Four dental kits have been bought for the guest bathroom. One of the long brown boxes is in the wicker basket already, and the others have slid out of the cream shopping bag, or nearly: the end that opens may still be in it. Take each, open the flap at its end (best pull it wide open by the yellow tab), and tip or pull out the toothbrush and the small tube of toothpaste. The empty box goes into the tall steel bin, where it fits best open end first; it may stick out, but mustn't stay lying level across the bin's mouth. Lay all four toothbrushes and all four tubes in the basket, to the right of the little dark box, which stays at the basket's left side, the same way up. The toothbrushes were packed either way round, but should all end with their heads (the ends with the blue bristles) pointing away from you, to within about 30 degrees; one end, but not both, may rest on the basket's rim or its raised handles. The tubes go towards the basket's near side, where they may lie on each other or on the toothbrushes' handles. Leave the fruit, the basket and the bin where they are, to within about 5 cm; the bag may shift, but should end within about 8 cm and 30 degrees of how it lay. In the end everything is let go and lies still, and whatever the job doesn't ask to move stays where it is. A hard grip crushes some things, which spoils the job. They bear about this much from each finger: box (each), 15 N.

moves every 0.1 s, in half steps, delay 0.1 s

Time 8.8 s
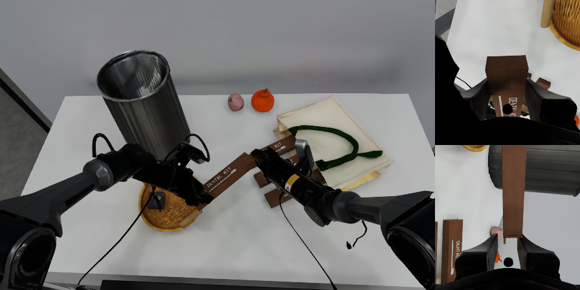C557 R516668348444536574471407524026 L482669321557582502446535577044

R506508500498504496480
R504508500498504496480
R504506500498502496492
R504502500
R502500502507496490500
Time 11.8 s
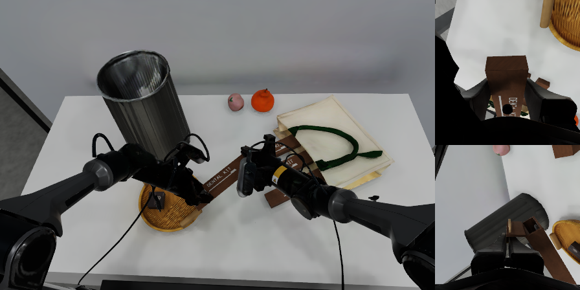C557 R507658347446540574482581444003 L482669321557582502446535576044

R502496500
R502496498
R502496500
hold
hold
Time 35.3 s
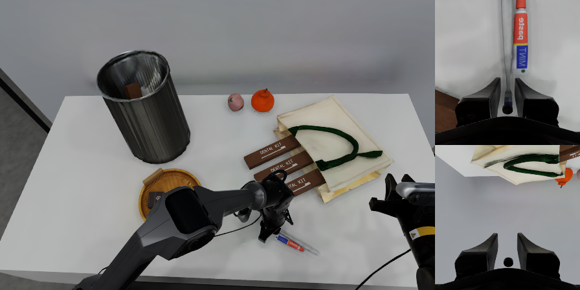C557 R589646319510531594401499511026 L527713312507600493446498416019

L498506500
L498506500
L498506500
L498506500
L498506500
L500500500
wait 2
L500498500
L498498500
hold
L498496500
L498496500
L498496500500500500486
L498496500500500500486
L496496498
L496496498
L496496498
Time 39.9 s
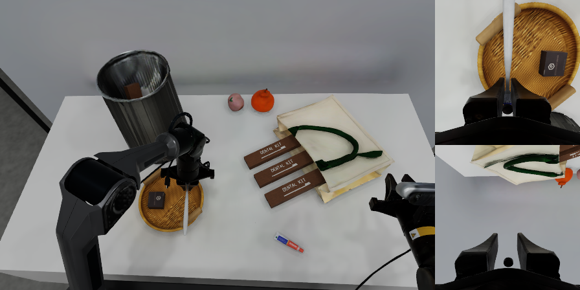C557 R589646319510531594401499511026 L462692338481598492402481501009

L438570549503534514500
L475576527502518508500
L495572518502510502500
L501554514
L503538512
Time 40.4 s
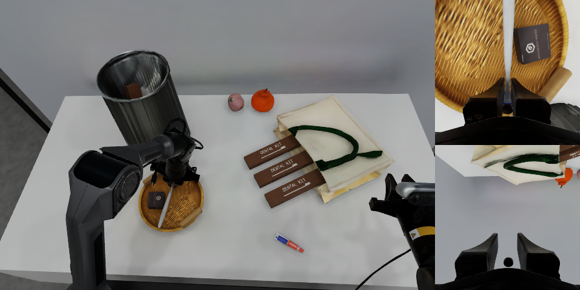C557 R589646319510531594401499511026 L452705344473596496406474520009

L503522512
L502516510
L500512508
L500510508
L502508508
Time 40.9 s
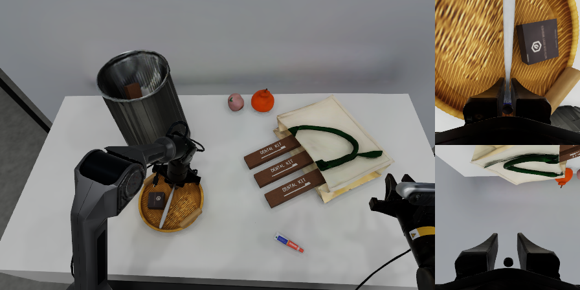C557 R589646319510531594401499511026 L452707345473596497406474521009

L502508508
L502506506
L500504506
L500502504
hold
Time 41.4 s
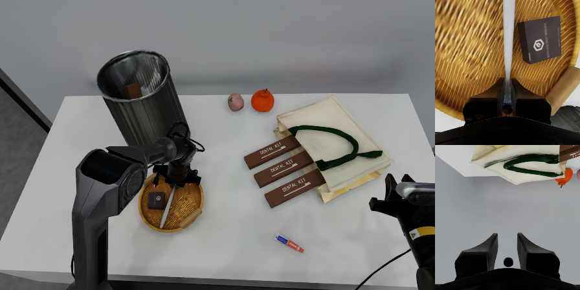C557 R589646319510531594401499511026 L452709345473596498406474521009

hold
hold
L502498502502500500509
L500498502502500500509
L500480502500500500506
L500462500
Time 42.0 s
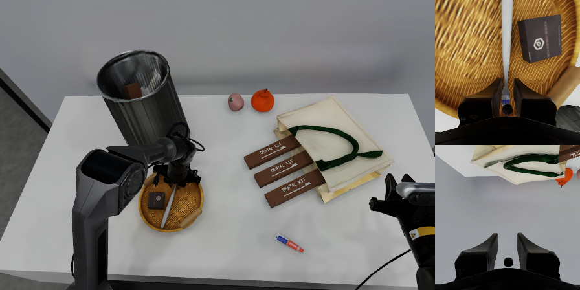C557 R589646319510531594401499511026 L452709346473596498406474520016

L514426491498510498500
L529396489500520496500
L571398470494550490505
L606416451489574487505
L633454435483592487506
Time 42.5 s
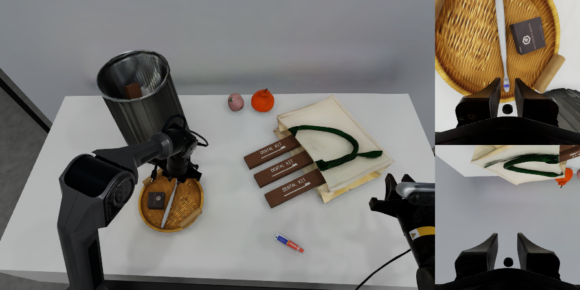C557 R589646319510531594401499511026 L457695344475597501410476535020

L641482427481598489500
L642504419480600491505
L644512421482600491500
L646512423484600491506
L646508423485600489505
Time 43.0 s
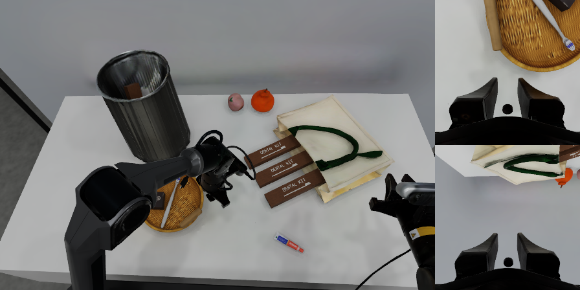C557 R589646319510531594401499511026 L485693329483599503452489587028

L646500421487600487506
L644494419489600487500
L638496419489600487505
L632502419489598489500
L603510433492578490500
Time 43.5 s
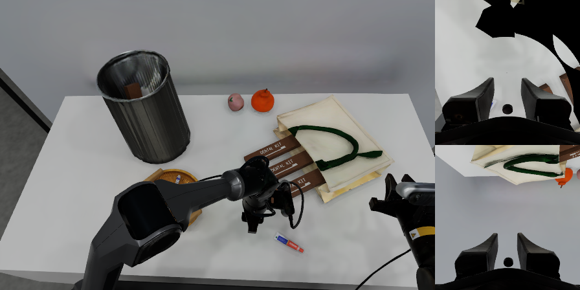C557 R589646319510531594401499511026 L515694314494600503520498598037

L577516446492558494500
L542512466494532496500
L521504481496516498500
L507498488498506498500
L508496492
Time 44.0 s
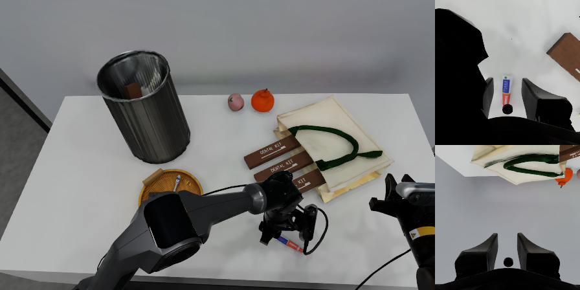C557 R589646319510531594401499511026 L526697307498600501549500587038

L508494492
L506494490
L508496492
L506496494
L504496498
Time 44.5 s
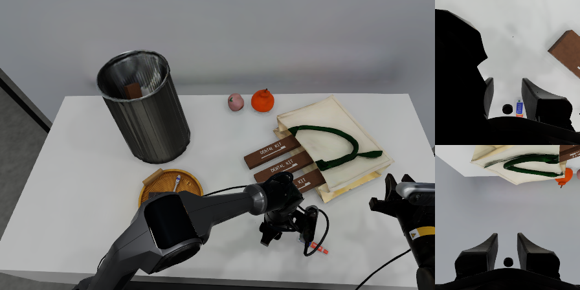C557 R589646319510531594401499511026 L526697306498600500550500587038

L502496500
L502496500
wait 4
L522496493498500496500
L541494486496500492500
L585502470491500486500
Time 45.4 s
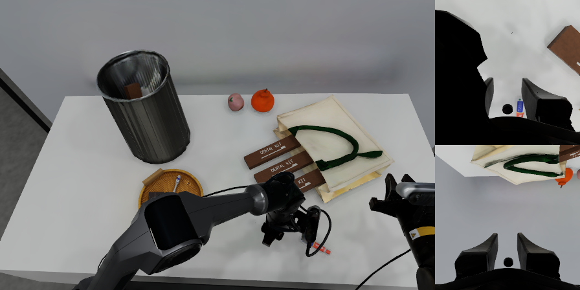C557 R589646319510531594401499511026 L529695305501600500550499587038

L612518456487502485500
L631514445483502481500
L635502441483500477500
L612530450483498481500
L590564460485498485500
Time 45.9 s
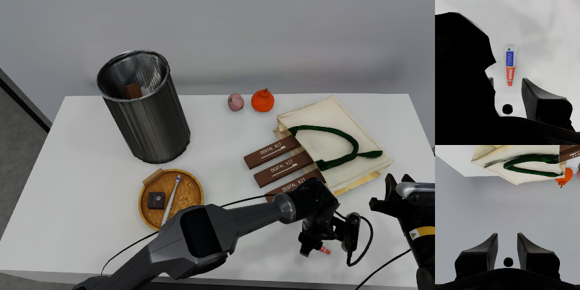C557 R589646319510531594401499511026 L555695297517598493552498586038

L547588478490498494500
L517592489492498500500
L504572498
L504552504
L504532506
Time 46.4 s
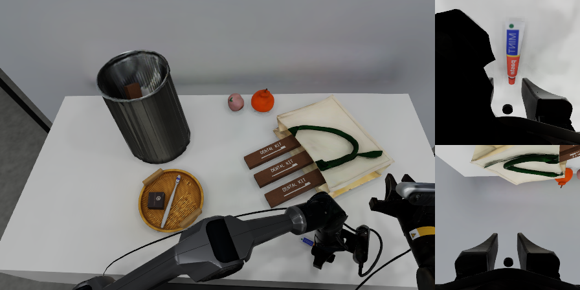C557 R589646319510531594401499511026 L562709292520597486551502586038

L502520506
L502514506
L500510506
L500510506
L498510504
